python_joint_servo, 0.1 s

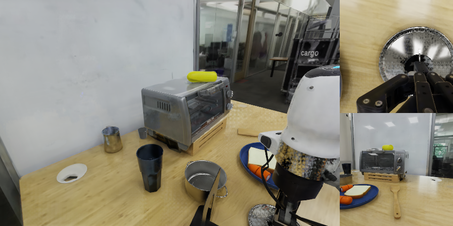R joints 3 -4 30 -164 7 161 15, 303 191 28, -1 1 -100, -19 98 1, 2. Camera 299 535 415, 66 -63 -41, -69 -72 -2
arm.servo_j([0.059, -0.074, 0.527, -2.857, 0.121, 2.803, 0.258])
arm.gripper.move(0.002)

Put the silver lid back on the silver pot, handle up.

arm.servo_j([0.099, -0.249, 0.504, -2.843, 0.243, 2.625, 0.173])
arm.gripper.move(0.000)
